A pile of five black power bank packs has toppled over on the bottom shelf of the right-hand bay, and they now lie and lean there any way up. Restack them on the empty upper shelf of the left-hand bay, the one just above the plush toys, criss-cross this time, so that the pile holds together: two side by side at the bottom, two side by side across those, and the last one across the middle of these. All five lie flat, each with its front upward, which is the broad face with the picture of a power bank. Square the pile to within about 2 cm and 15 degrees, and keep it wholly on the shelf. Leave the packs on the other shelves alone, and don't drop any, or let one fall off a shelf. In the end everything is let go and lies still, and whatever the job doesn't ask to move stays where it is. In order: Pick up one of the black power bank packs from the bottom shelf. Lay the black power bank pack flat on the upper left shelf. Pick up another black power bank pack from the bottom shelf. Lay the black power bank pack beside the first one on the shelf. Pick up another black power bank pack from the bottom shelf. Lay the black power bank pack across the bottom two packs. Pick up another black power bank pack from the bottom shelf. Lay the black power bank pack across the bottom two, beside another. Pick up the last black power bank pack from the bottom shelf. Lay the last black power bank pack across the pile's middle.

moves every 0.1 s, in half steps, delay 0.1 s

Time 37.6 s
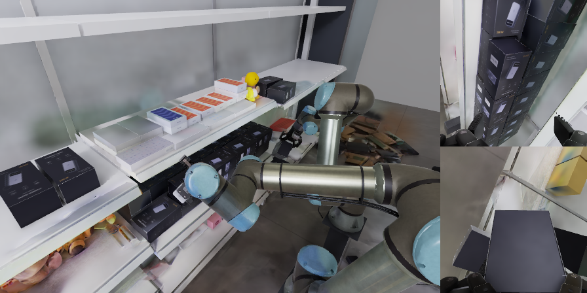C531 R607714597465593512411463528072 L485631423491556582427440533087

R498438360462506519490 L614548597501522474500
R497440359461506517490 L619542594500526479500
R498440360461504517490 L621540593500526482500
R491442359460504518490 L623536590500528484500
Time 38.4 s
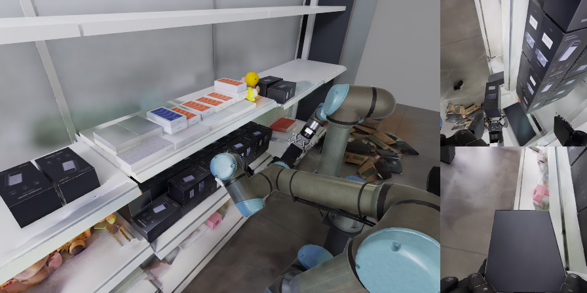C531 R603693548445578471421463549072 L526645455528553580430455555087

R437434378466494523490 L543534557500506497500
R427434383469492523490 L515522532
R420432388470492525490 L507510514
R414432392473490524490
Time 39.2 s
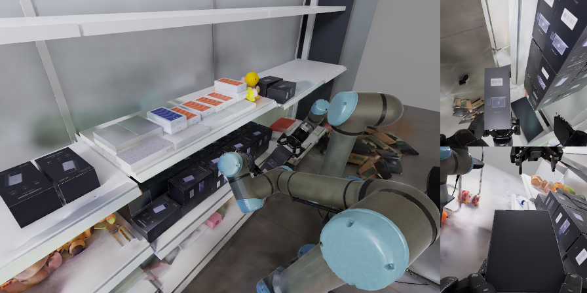C531 R572667504431537438428460557072 L534650463533553578431456558087

R400436414477490523490
R413446429482492521490
R424454441484492518490
R446468461491494513490
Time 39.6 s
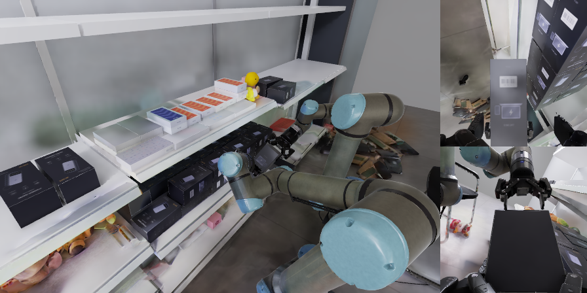C531 R557658491430521431430458558072 L534650463533553578431456558087

R461476471493496508490
R482488487
R492494493
hold
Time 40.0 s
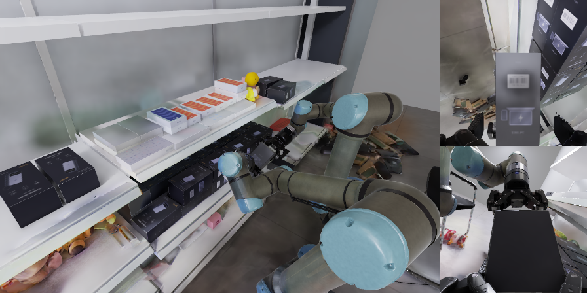C531 R550654486431515429431457558072 L534650463533553578431456558087

hold
L509518526
L516536551501502498500
L526550568
L525548565
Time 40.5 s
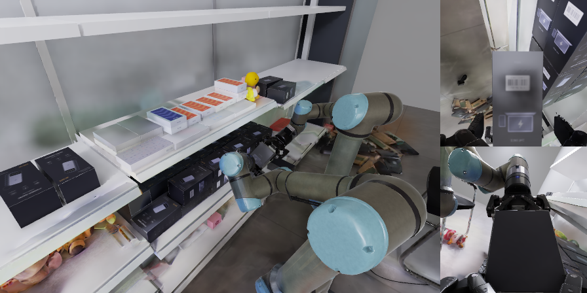C531 R550654486431515429431457558072 L536654471534552579431456558087

L523538552
L518530540
L511516518498500499460
L505508504498500499460
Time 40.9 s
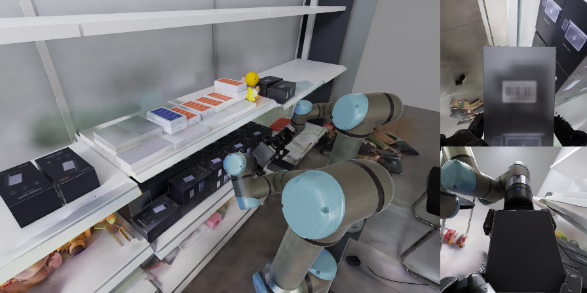C531 R550654486431515429431457558072 L539660479534552579431456558087

L500502497498500499460
L501500498501500498460
R500502500500500500460 L500500500501500498460
R500502500500500500460 L500498500500500500460
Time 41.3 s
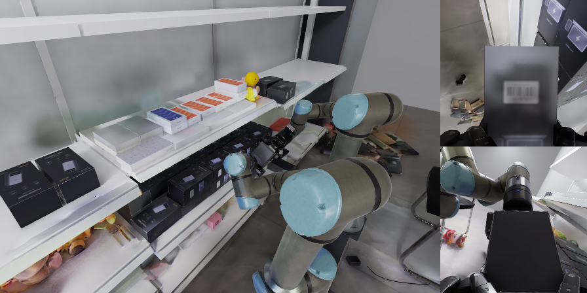C531 R550654487431515429431457558069 L539660479534552578431457558070

R500500500500500500460 L500498500500500500460
hold
hold
hold
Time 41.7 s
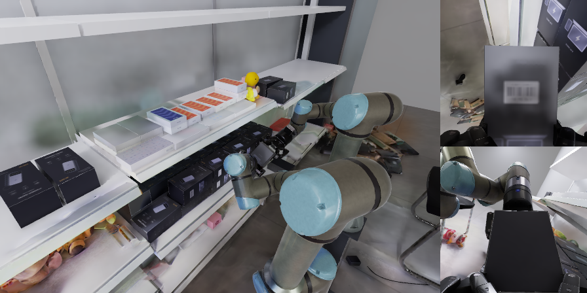C531 R550654487431515429431457558069 L539660479534552579431457558070

hold
R500500500500500500519
R500500500500500500519
R500500500500500500519
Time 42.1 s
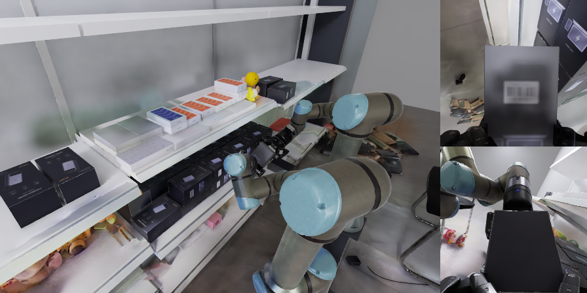C531 R550654487431515429431457558073 L539660479534552579431457558070

R500500500500500500515
hold
hold
hold
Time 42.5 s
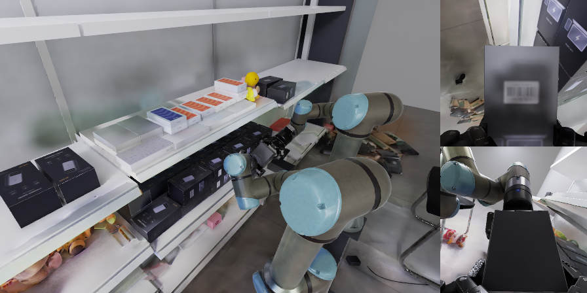C531 R550654487431515429431457558088 L539660479534552579431457558070

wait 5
R523496523 L488484474
R546490548 L477466448499498502490
R571510586498504496500 L451436417498486506490
R578532603497506492500 L435422408495476509490
R577562615496510486500 L421412399494468510490
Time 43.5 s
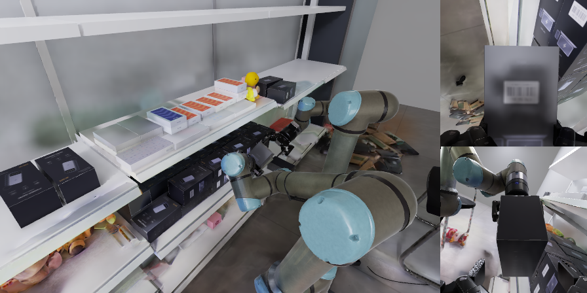C531 R561656499430516430431459560088 L532651466527554580428456554070

R573574614496512483500 L421414399492468512490
R567586615495514482500 L420414397492468512490
R567586615493514481500 L420414397492468512490
R565588613493514481500 L418412399492468512490
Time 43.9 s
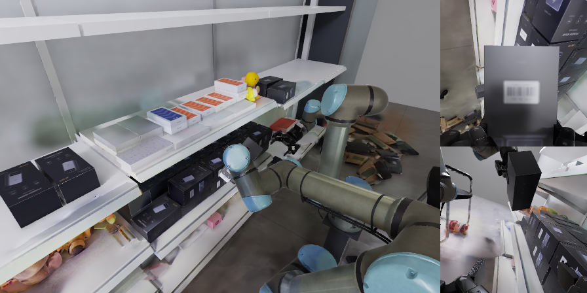C531 R572668518427521435432467565088 L519637450509559580422454542070

R565590613494514479500 L420412397492468512490
R561590615496514480500 L418412399491468513490
R558590615496514480500 L417414400491470513490
R550590619499512480500 L414414404490470515490
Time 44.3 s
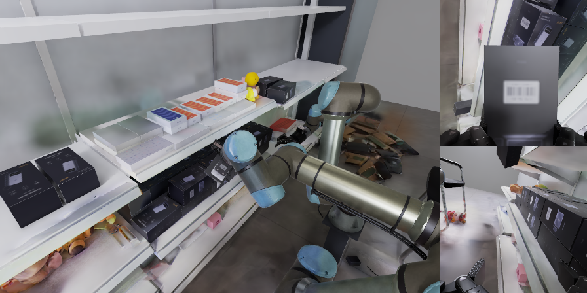C531 R585686542425530441435479573088 L502619428485563576418449527070

R546590620500510479500 L413414402489472512490
R534588625504506477500 L410414405488472514490
R527588630506506478500 L409414407487474515490
R510584634510502477500 L405414411486476519490
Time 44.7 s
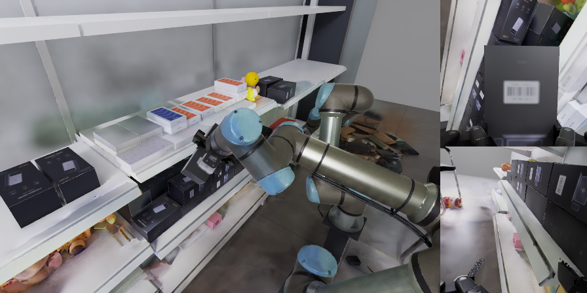C531 R592703565427541446436486576088 L485602411466566567419443516070

R500582633513498477500 L405414411486478519490
R482576633517492475500 L398414416483482520490
R472572635518490476500 L397414420483484520490
R453564635524486476500 L383422430483488522490
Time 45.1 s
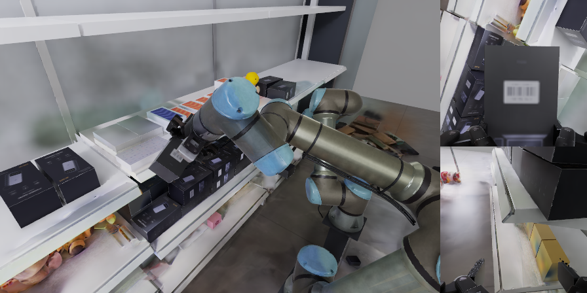C531 R590717590436557449432489573088 L467586395450567555425435513070

R443560631524484476500 L377432437486488522490
R433554630527482473500 L361448452487494523490
R431550631528484471500 L356458464492496525490
R428542631532484467500 L347476480493502526490
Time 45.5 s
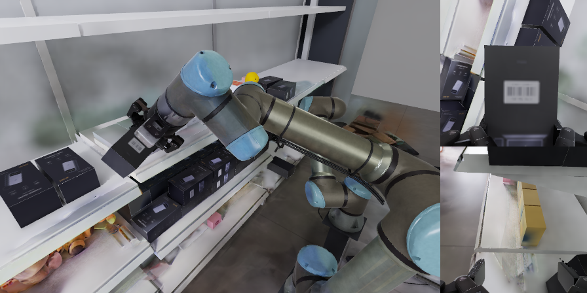C531 R580726612450573453424490564088 L446576386439564547434426514070

R425536631533486462500 L346484490497504524490
R428524621533490460500 L344500502499508523490
R432516608533492460500 L345506507500510524490
R448506577526496467500 L345516516501512523490
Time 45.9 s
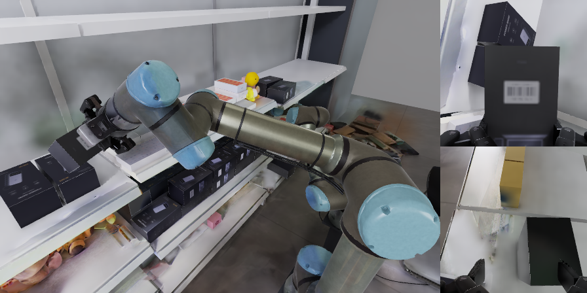C531 R565731637477592470417497555088 L414574385431553549448416518070

R462502555520498475500 L347520520501512523490
R483500525509500487500 L347524523503512521490
R494502510502500494500 L347524523503512524490
L358526519503512521490
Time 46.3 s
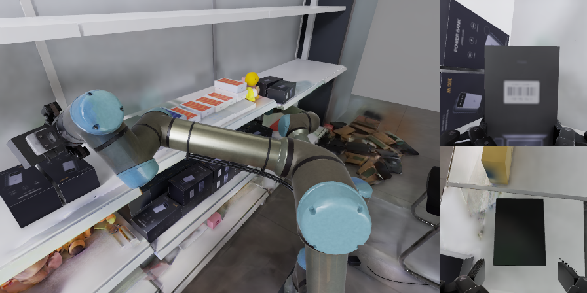C531 R560731644488597478416502554088 L386578389428542555463409520070

L369526518501510520490
L416536511501506511490
L451546507502504507490
L486534501
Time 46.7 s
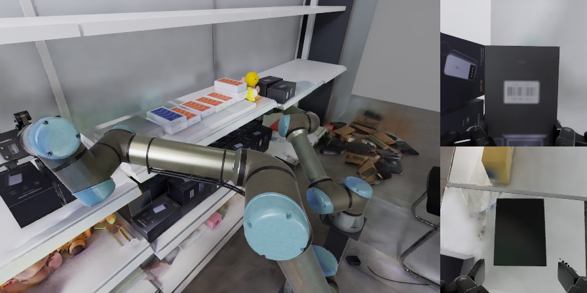C531 R560731644488597477416502554088 L369583391427535559472406521070

L492516501
hold
hold
R497524495502502501500 L497514503
R495550490 L493526508
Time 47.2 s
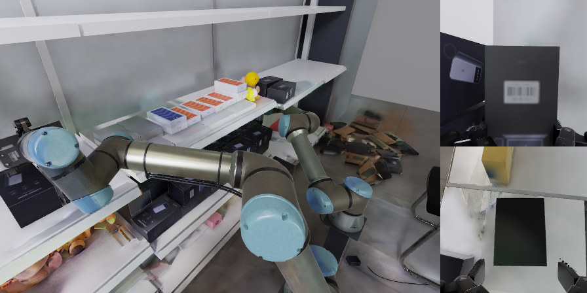C531 R560732644488597478416502555088 L368586391427534560473406521070

R492558488 L492534509
R492548491 L491534511
R492544488 L495522506500498500518
R494540489 L496510505500498500518
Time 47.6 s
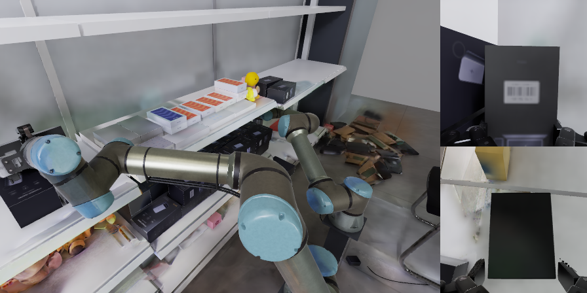C531 R560743642487597478417501555088 L366591392427534559473406520070

R494522495500500500460 L499504502498500499518
R497510497500500500460 L502502501500500500515
R498500499500500500460
R498500499500500500460
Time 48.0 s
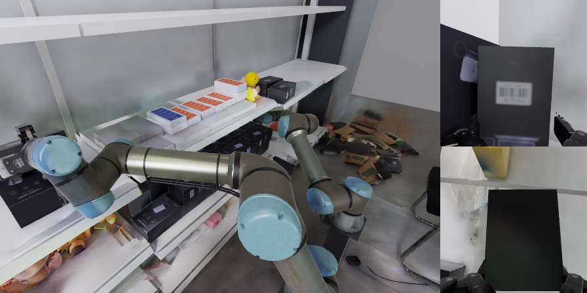C531 R559745642487597478417501555072 L366592392427534559473406520087

R498500499500500500460 L502496501
R498500499500500500460 L502496501
R498500499500500500460
hold
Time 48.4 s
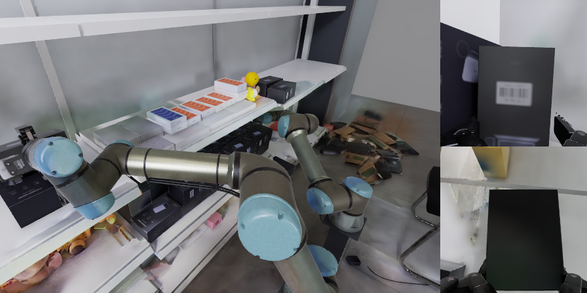C531 R559745642487597478417501556072 L366592393427534559473406520087

hold
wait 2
L508508494495500493500
L516516488489502488500
L524514479491502489500
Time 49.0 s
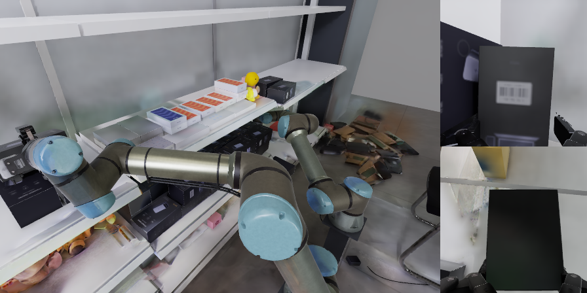C531 R559745642487597478417501556072 L367592392428537559471407522087

L528504474495500496500
L531500474
L531502474
L519504482
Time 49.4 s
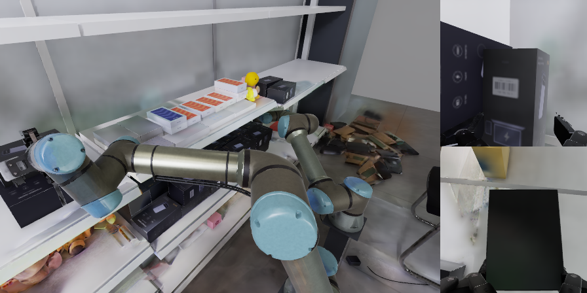C531 R559745642487597478417501556072 L372593388429541558468409525087

L508502491
hold
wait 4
R505476494 L523494483
R511452488 L549486468499502502500
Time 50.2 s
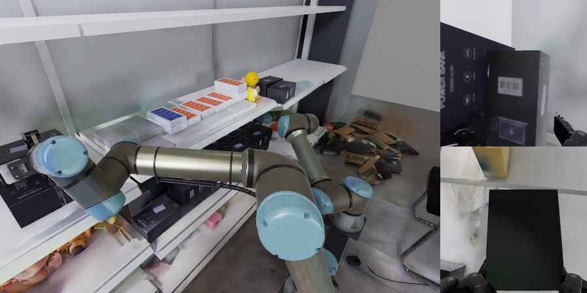C531 R559745642487597478417501556072 L374593386429541558468409525087

R547448456498490506490 L598494479491514511500
R578462430492480512490 L626508505480524520500
R606476404488472516490 L646520525475532526500
R608480401487470518490 L645522529475532529500
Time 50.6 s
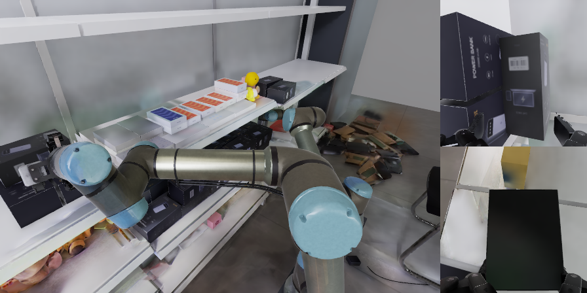C531 R571738630484595472412499547072 L396594385432540562481409537087

R612482394488470519490 L644526536475534529500
R608482392488470519490 L643526538476536530500
R594474383486476519490 L640530543475538531500
R581468374486480519490 L639534548477540536500
